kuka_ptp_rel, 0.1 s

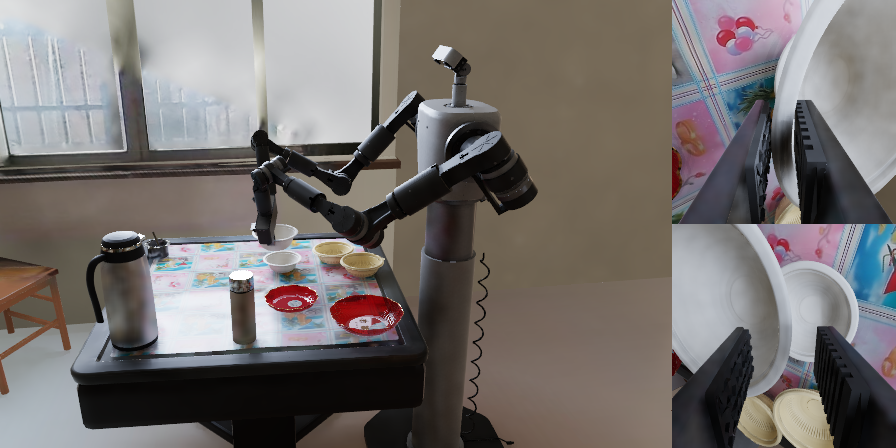R joints -48 92 98 -77 25 124 -3, 589 -206 191, -9 46 -88, 17 -87 -47, 29. L joints -143 -105 144 -58 -55 81 -44, 587 -48 160, -10 -47 -88, -16 -86 48, 11. Camera 567 1775 878, -10 -93 -34, -99 11 0

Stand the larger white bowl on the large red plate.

R: PTP_REL {A1 0.43, A2 -0.19, A3 0.20, A4 -0.11, A5 0.12, A6 0.61, A7 0.07}
R: GRIP(28.6)
L: GRIP(7.2)
